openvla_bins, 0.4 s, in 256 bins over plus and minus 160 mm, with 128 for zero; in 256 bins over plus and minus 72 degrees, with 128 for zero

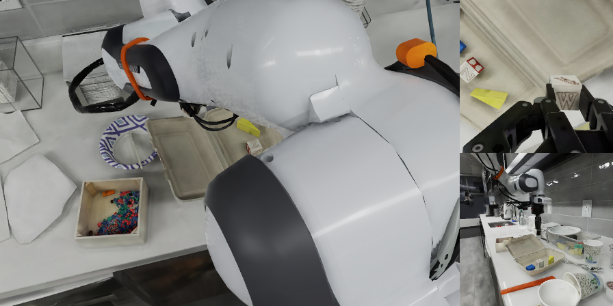R -87 -104 830, 3 50 87, -94 -28 20, 30. Camera 802, 0 -50 -86

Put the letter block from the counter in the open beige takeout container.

186 147 170 128 130 131 0
